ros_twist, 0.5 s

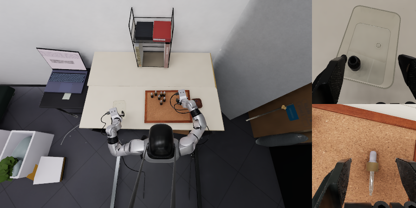R 395 -165 69, 60 7 -80, 22 -97 7, 56. L 254 333 100, 71 22 -67, 32 -95 4, 64. Camera -28 23 1045, 36 2 -93, 1 -100 -1

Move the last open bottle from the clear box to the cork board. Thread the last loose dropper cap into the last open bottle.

right_twist: {linear: {x: 0.005, y: -0.006, z: -0.005}, angular: {x: 0.07, y: 0.06, z: -0.11}}
right_gripper: {position: 0.057}
left_twist: {linear: {x: -0.007, y: 0.029, z: -0.001}, angular: {x: 0.00, y: 0.03, z: 0.11}}
left_gripper: {position: 0.065}
